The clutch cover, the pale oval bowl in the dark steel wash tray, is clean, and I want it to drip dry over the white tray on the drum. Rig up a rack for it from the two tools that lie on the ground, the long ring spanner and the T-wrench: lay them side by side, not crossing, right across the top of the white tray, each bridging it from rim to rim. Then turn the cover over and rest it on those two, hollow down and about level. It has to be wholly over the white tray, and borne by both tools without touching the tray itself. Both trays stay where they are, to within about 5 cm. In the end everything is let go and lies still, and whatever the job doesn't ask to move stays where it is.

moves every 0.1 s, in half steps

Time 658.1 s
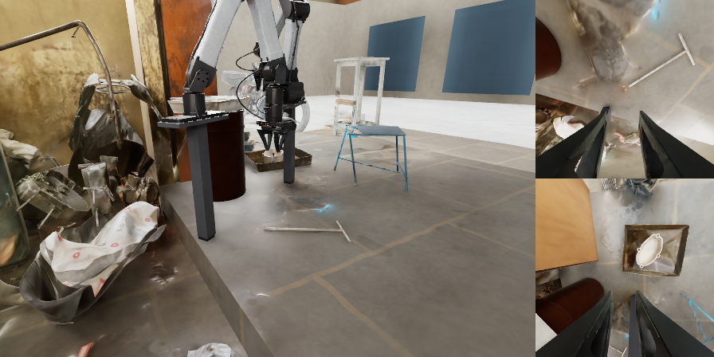C519 R493523655480596521591510541032 L507565492496600500577503436043

R538582515488528493500 L549552483500532496500
R534564506490522494500 L540536487498524496500
R534562506492522493500 L541536489498524496500
R533568513493524495500 L549542487499526494500
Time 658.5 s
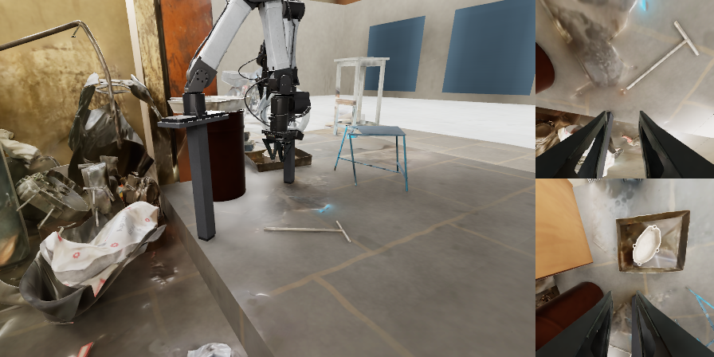C519 R497534657484597518595510531032 L511572489496600500567503426043

R539582512490528494500 L553554481499532494500
R535564503490522494500 L539540483498524496500
R532560502490522494500 L539540483498524496500
R534566510493524495500 L546544484498526496500
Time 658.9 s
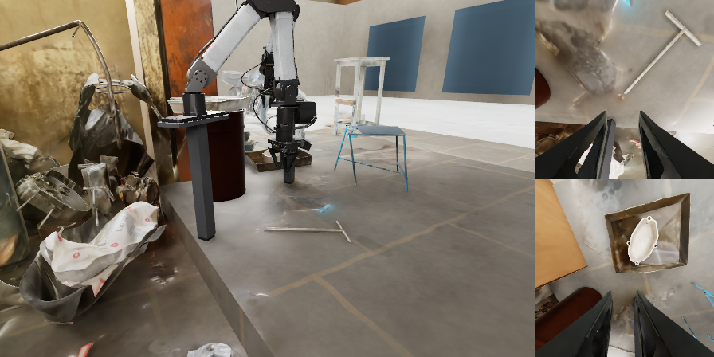C519 R501545660487598516597509520032 L515580486496600501556503417043

R540582509489528492500 L552554479498532496500
R535564499489522492500 L540540485498524496500
R534562501490524494500 L541540484497524495500
R534564510493526495500 L545544483497526495500
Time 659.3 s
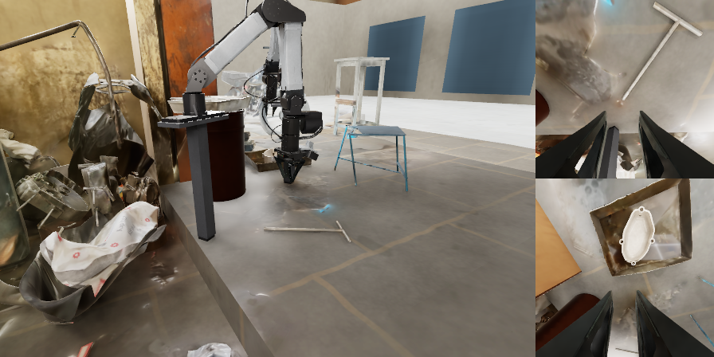C519 R505557661491599512599508509032 L520587483496600501544503410043

R540580509490528494500 L550556475497532495500
R531558509492522493500 L539542479498526496500
R528554520495522494500 L539542479498526496500
R526558536498524496500 L545544478497526495500
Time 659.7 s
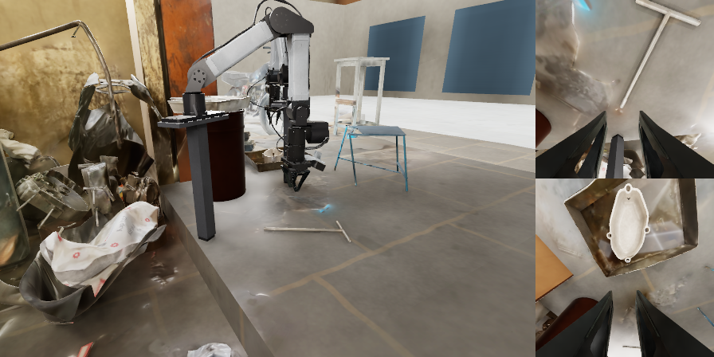C519 R510569660494600506600506497032 L524594480496600501530502405043

R533572540497528495500 L549554474497530495500
R528554526497522495500 L537542480496524497500
R527554527497522495500 L539540479496526497500
R527556532499524494500 L542542477498526496500
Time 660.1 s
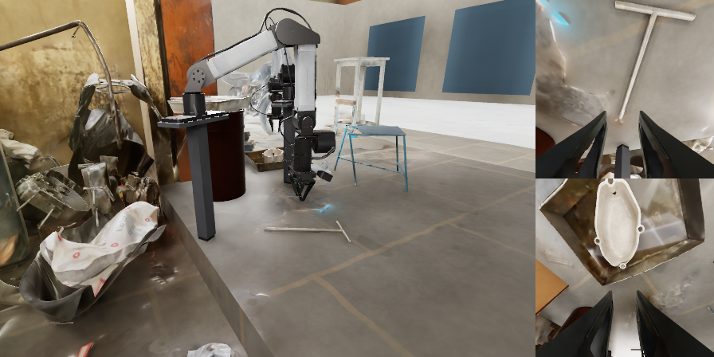C519 R513579663496600502599504486032 L529602477497600502517502401043

R529564532497524495500 L541546474496528497500
R527550523497520495500 L528538475497524499500
R523542524499518494500 L524532481497520499500
R521536525502516495500 L525526483497516499500
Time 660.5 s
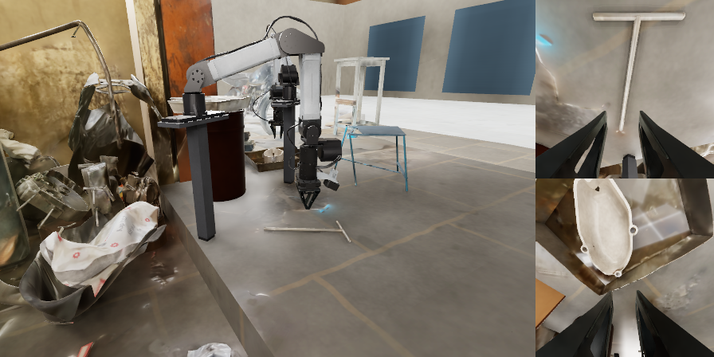C519 R516588664498600499597502477032 L534607474499600502505502400043

R520534523502514495500 L523524484497514499500
R520530519500514496500 L517522485497512499500
R518524518500512496500 L514520489497510499500
R515520517502510495500 L513518489496508502500
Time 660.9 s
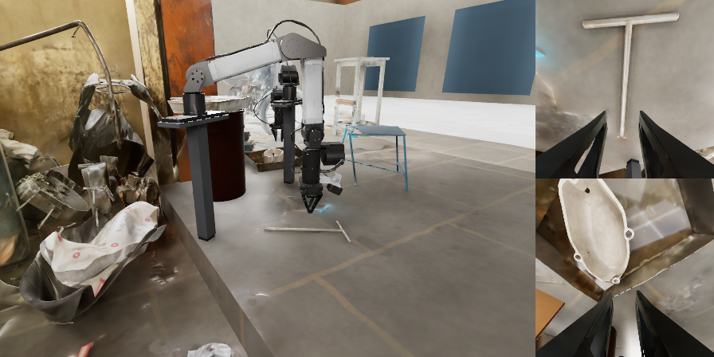C519 R518592666498600498596501473032 L536610472499600502499502400043

R514518515502508495500 L514516489497508499500
R516520514500508496500 L516516488497508499500
R517520516500510496500 L514518487497508499500
R516516514500508496500 L513516489497506499500
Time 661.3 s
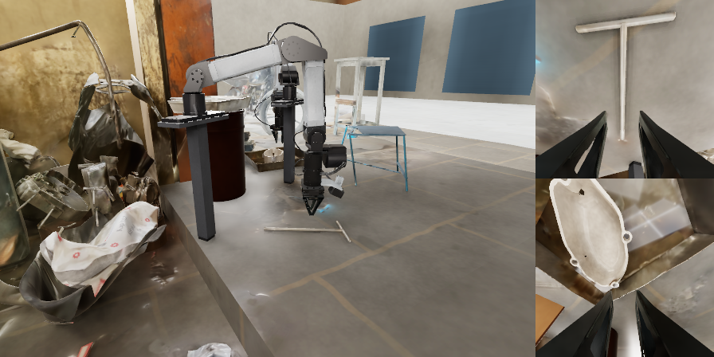C519 R519594667499600498595501470032 L537611471499600502495502400043

R512512512500506496500 L510512493
R511508508500506496500 L508508494
R512506505500506496500 L509508496
R512504505500504496500 L508508494
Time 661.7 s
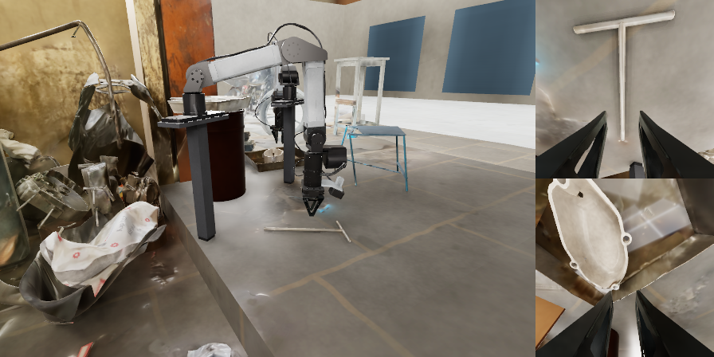C519 R519595667499600498595500469032 L537612471499600502494502400043

R512504505 L508508494
R509504505 L505506496
R506504504 L503504496
hold
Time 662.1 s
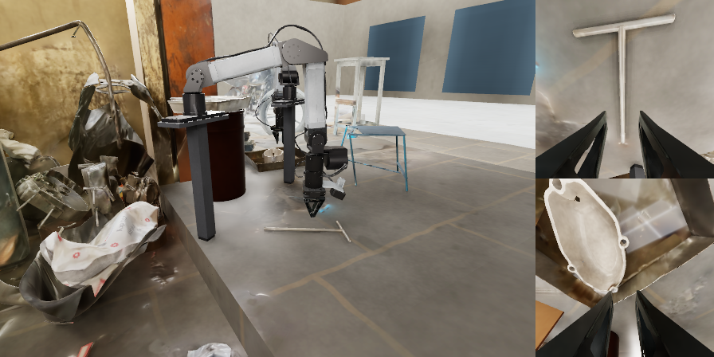C519 R520596668500600498595499468032 L538613471500600502494502400043

hold
hold
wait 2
R500512504 L502512499
R501526506 L504522500
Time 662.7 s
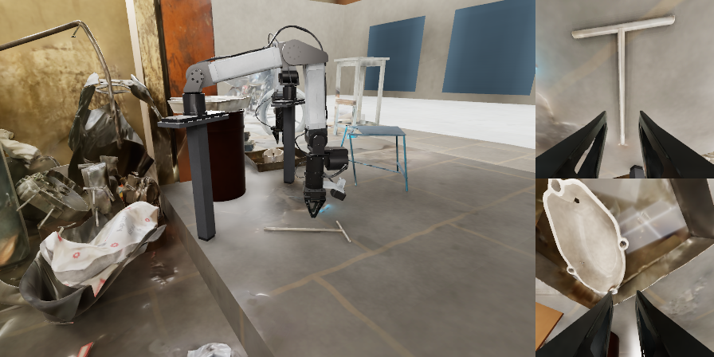C519 R520597669501600498595499468032 L539614471500600501494501400043

R505550511 L506542504498502501500
R506566513 L507554505
R505558515 L505548506
R503550514 L504538507
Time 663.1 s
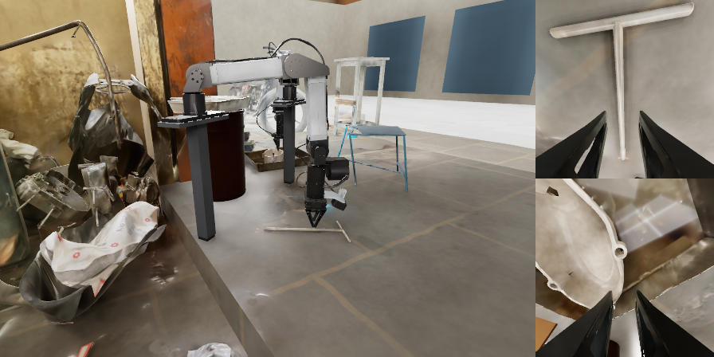C519 R521606669501600496594498466032 L539621471499600501492501400043

R502542517 L506530508500500500500
R501540515 L508526507
R501530511 L504520507
R499524507 L501516506
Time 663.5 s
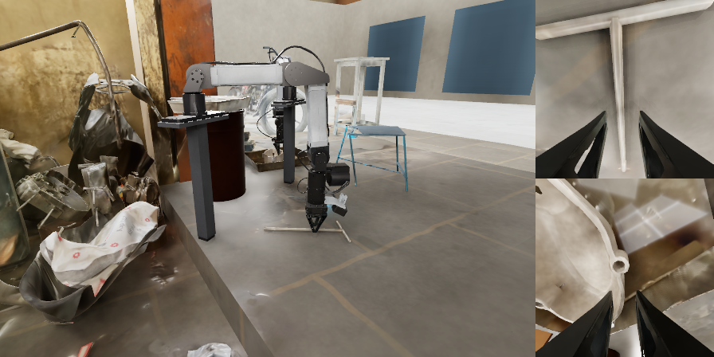C519 R522613671501600496594498466032 L540627471499600501492501400043

R499520507 L502512508
R499520507 L502508508
R500518504 L501508506
R500516504 L501506506
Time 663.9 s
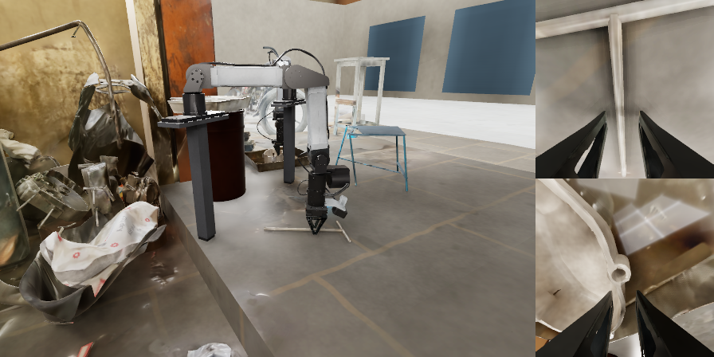C519 R522617671501600496594498466032 L540628471499600501491501400043

R500514504 L499506507
R498514505 L499506507
R498510505 L499504507
R498506505 L501504506
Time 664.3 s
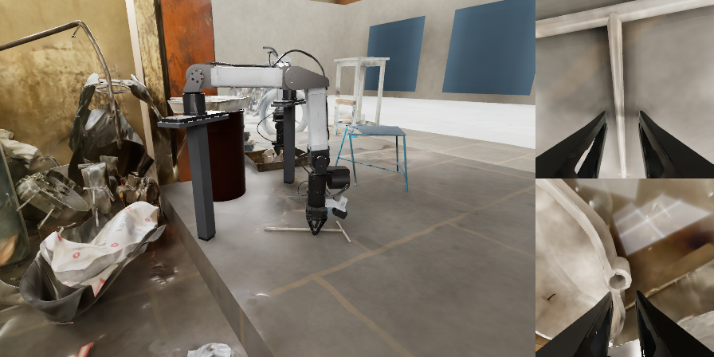C519 R522619671501600496594498466032 L541629471499600501491501400043

R498502505 L499504507
R499500507 L497504508
R498500505 L497504508
R498500505 L496504506
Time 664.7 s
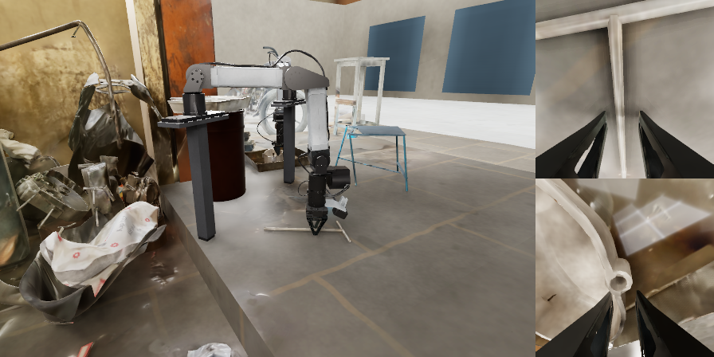C519 R522619671501600497594498466032 L541629471499600501491501400043

L495504504
L495504504
L493504504
L493504504
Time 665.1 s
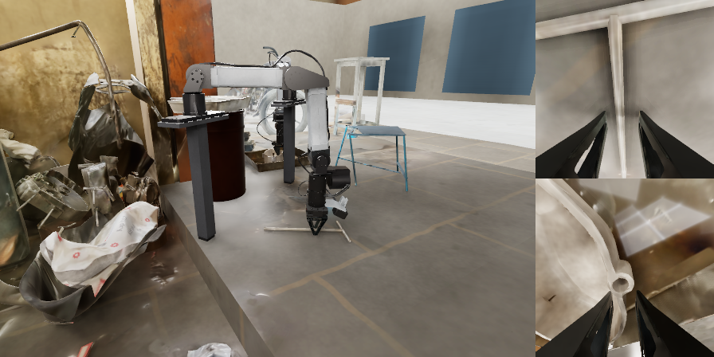C519 R522619672501600497595499467032 L541629471499600501491501400043

L493504504
R499500498501502502468 L493504504501500502460
R499500498500502500468 L493504504501500502460
R500500496500502500491 L492504502500500500482
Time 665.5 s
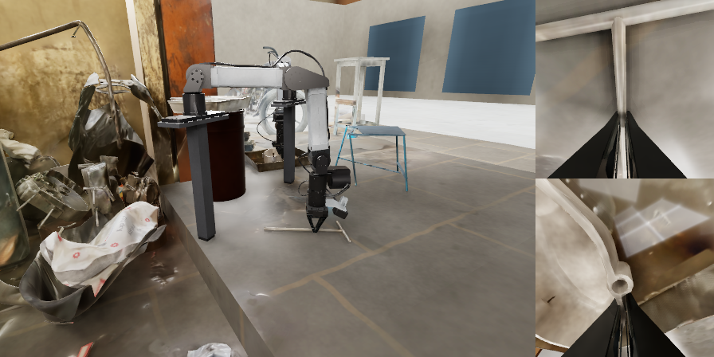C519 R522619672501600498595498468007 L541629471499600501492501400010

R498500496498502501493 L491504500500500500490
R497500495499500503493 L491504500499500503490
R498500496499500503493 L491504500499500503490
R498500496 L491496500
L491490500
L491478500
L491466500
L492442506500496500490
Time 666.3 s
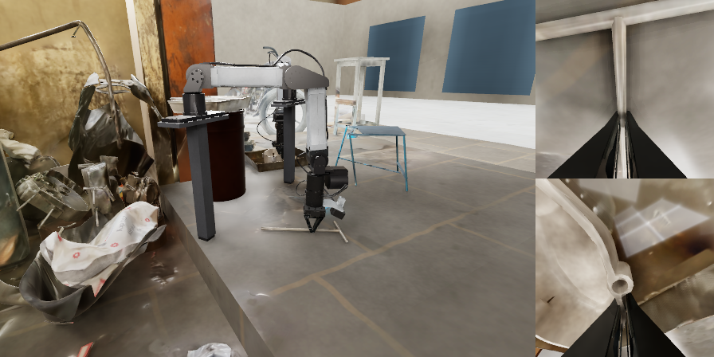C519 R522619672501600498595498468007 L539629471498600501491501400011

L503420514501490497490
L518398527503482492490
L543382539504474485490
L562392536506476479490
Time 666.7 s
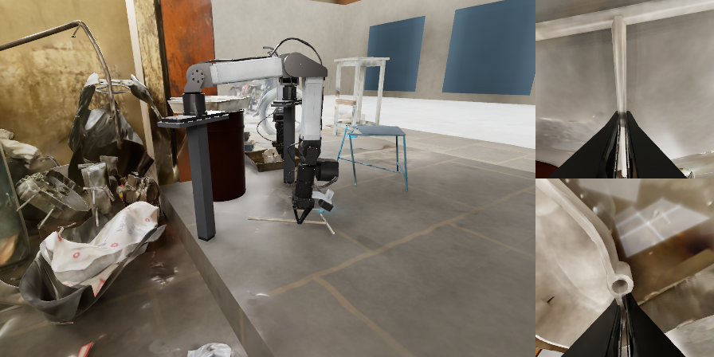C519 R522619672501600498595498467007 L528620474491600500499500400011

L558396541506472479490
L536398542506470484490
L520396546507466488490
L525392550508464485490
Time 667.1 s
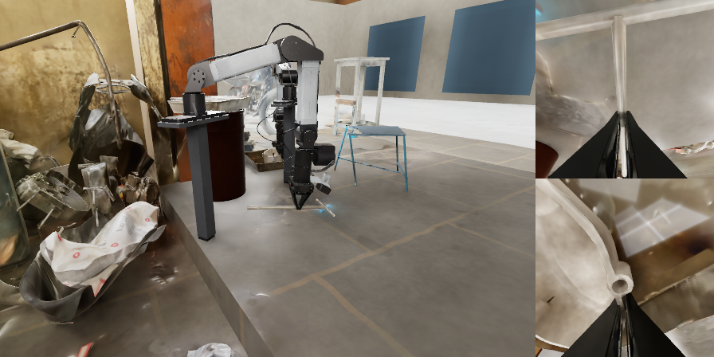C519 R522619672501600498595498467007 L527610479492600499513500401010

L528388553508462485490
L528386558510462484490
L526386558511462486490
L518386556510462488490
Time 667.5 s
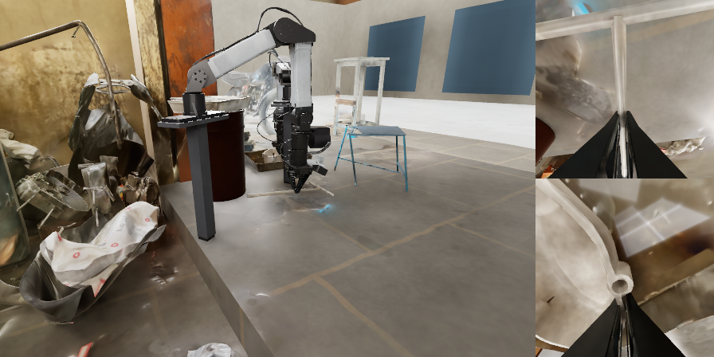C519 R522619672501600498594499467007 L525597486495600500530501405010

L512388556510462488490
L517410545510472488490
L516410546511472490490
L509404547511470490490
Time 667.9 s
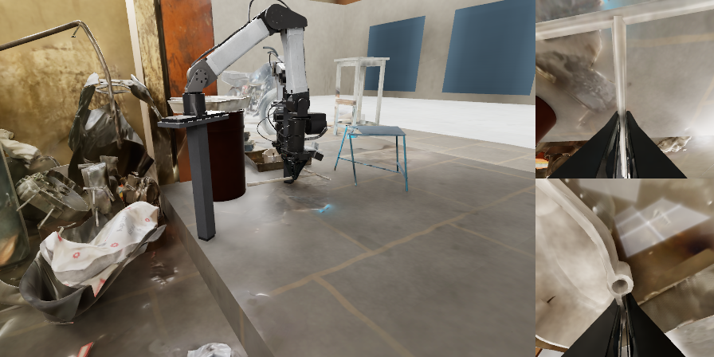C519 R522619672501600498594499467007 L523587491495600500544502410010

L504392554511466490490
L517408548513474489490
L515408548513472489490
L505406547512470492490
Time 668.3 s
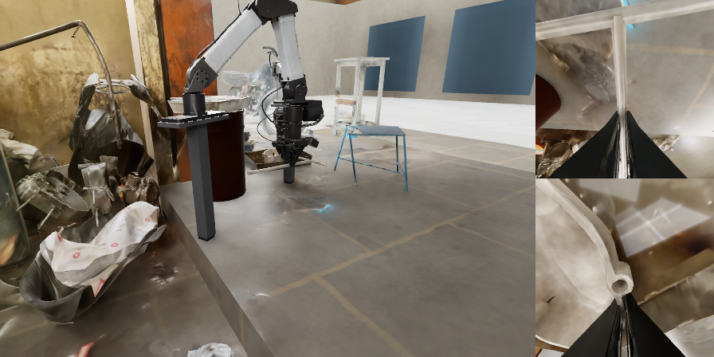C519 R522619672501600498594499467007 L521577497495600501555503417010

L499394556511466490490
L509410551514472489490
L508410549514472489490
L498406546512470492490
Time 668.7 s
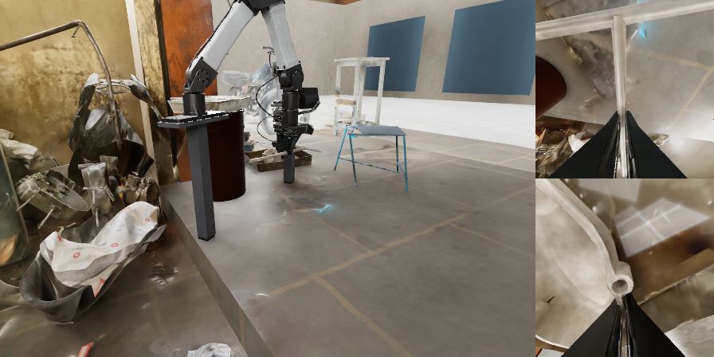C519 R522619672501600498594499467007 L519567502495600501566504425010

L492396553512466492490
L504412549514472489490
L506410553514472489490
L499406554514470491490
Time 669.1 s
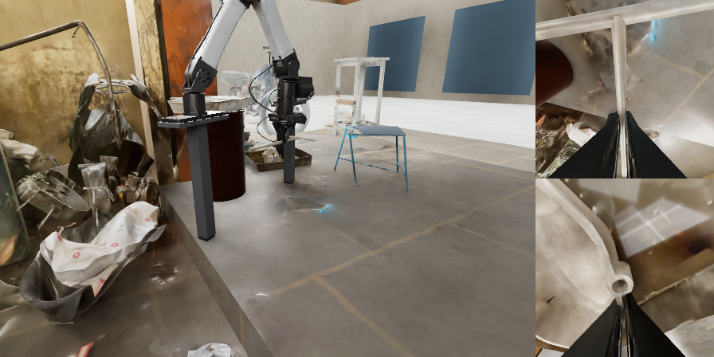C519 R522619672501600498594499467007 L514559507493600500576506435010

L499392563515466490490
L510384575521462483490
L510380580521462483490
L503386574520462486490
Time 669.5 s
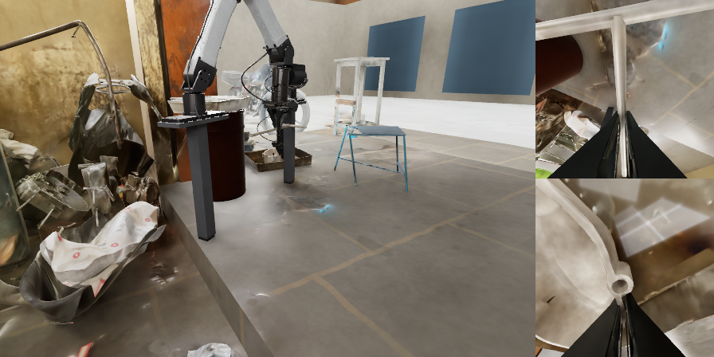C519 R522619672501600498594499467007 L510548514492600500586506450010

L498390574521462488490
L494390574521460488490
L495392572521462488490
L489392574521460488490
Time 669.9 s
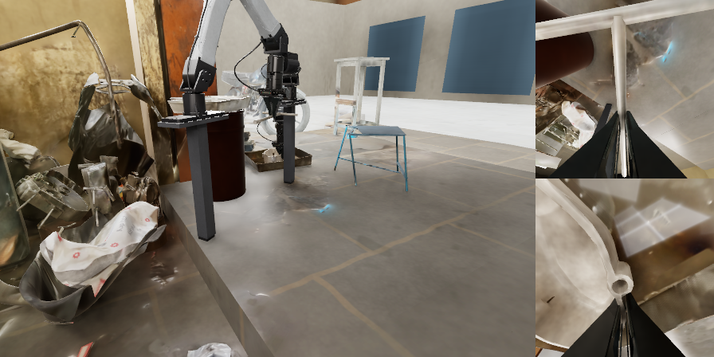C519 R522619672501600498594499467007 L506538522492600499594507467010

L485392574522460489490
L485398570522464489490
L481398571522462489490
L475398572520458490490
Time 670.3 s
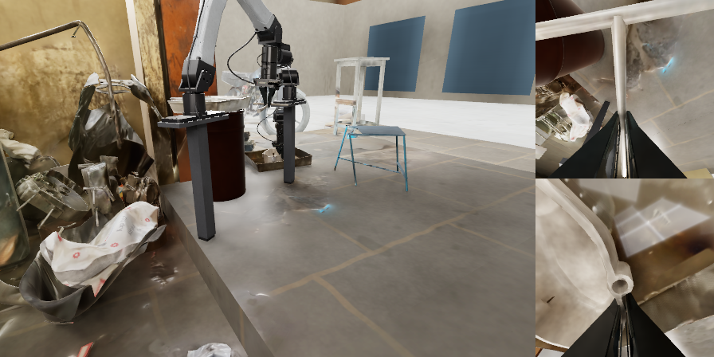C519 R522619672501600498594499467007 L501530529492600499599508486010

L478404564520464490490
L474406566522462489490
L468406567520460490490
L473412560521464492490
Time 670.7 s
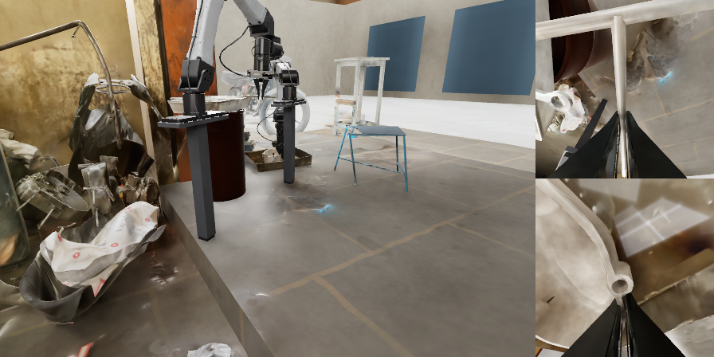C519 R522619672501600498594499467007 L495524536492600498600508502010

L469416564521462492490
L461420561517458494490
L466430554517464494490
L462438559515460495490
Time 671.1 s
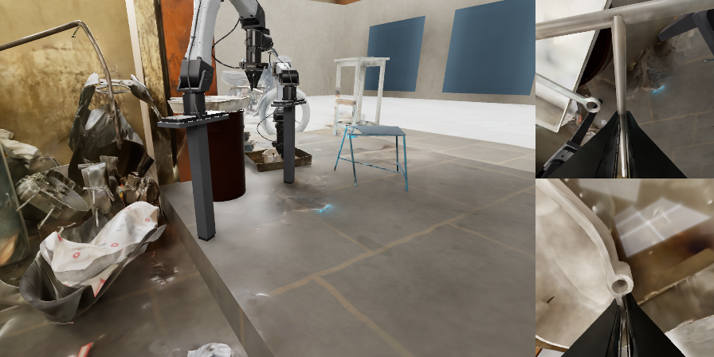C519 R522619672501600498594499467007 L488516546494600501597505524010

L454446556512458497490
L464452549512466497490
L457454552512462497490
L452454552509460496490
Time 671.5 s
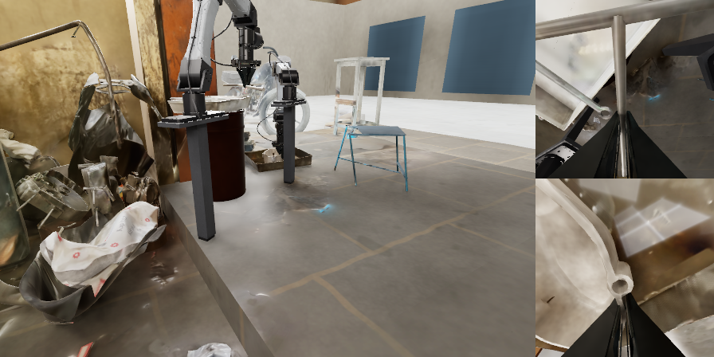C519 R522619672501600498594499467007 L480513553494600500591505541010

L463458547509466496490
L455462549510462497490
L451462550510458497490
L461464543510466497490
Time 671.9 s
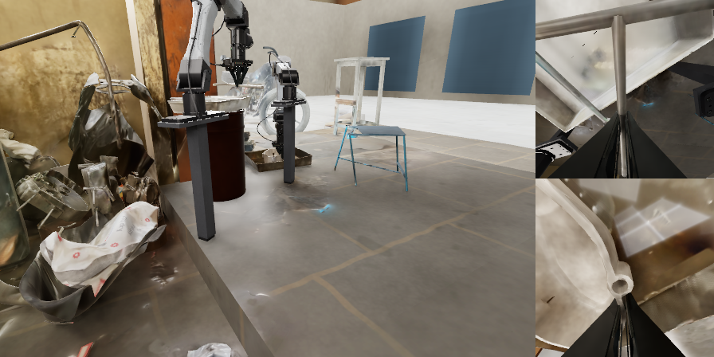C519 R522619672501600498594499467007 L472513560495600498581505558010

L451466546510462497490
L446468549510460497490
L457468543510466497490
L449472542510462497490
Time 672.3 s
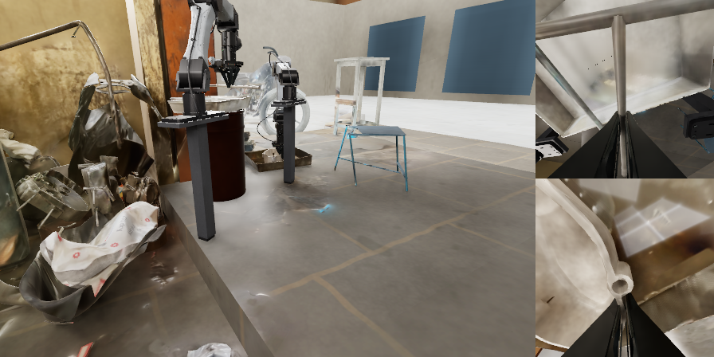C519 R522619672501600498594499467007 L464513566496600497571505570010

L447472546508460498490
L456472542510464497490
L449476542508462498490
L443478543508458498490
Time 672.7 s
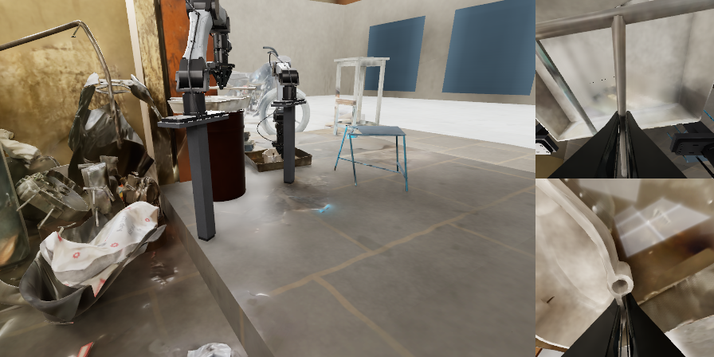C519 R522619672501600498594499467007 L454515572497600495556506583010

L456476542511466499490
L453482536509464500490
L455484535508466498490
L468480531509472500490
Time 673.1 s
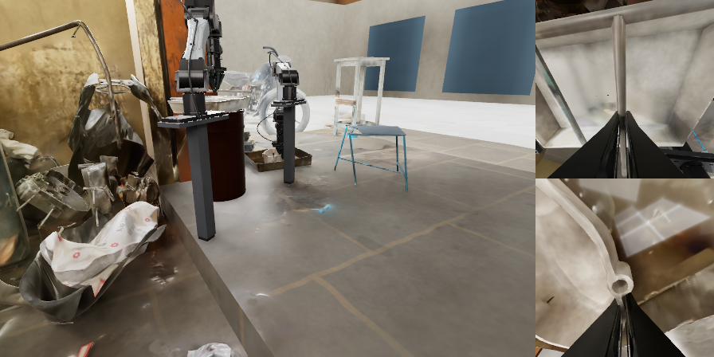C519 R522619672501600498594499467007 L446519577499600494541506591010

L472486525509476500490
L479488521509480500490
L485482520509484500490
L490486516509488500490
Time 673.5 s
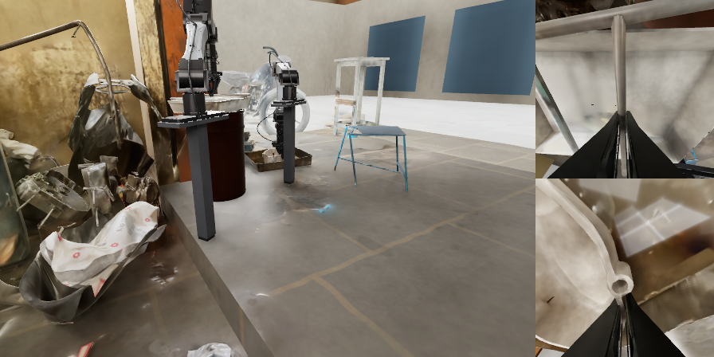C519 R522619672501600498594499467007 L442523578500600492533508594010

L494486516512490501490
L498486514512492501490
L499488503507494501490
L500488500505494502490
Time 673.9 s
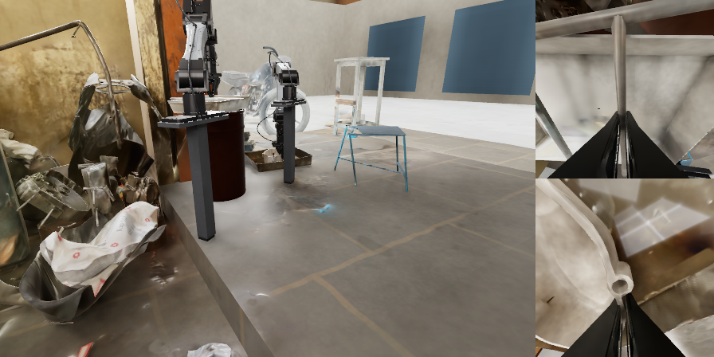C519 R522619672501600498594499467007 L442524580501600495532505595010

L499494498505494502490
L499500498504494503490
hold
L499504498
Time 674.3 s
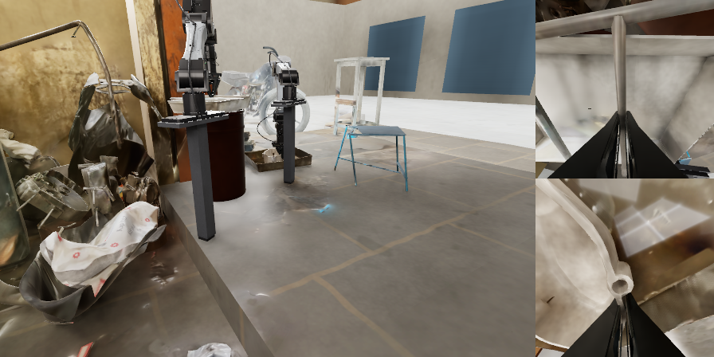C519 R522619672501600498594499467007 L442524580501600496532503595010

L499506498
L499506498
L498506496
L498506496
